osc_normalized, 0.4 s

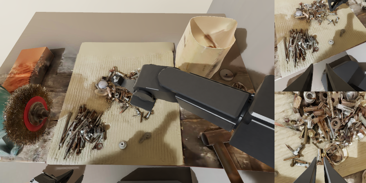R 545 76 41, 15 0 -99, 92 -36 14, 13. L 317 242 137, 64 -28 -72, -41 -91 0, 24. Camera 355 109 507, 42 -2 -91, 0 -100 1

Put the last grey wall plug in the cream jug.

[-0.013, 0.012, -0.085, -0.001, 0.000, 0.001, 0.75, 0.000, 0.000, 0.000, 0.000, 0.000, 0.000, 0.53]
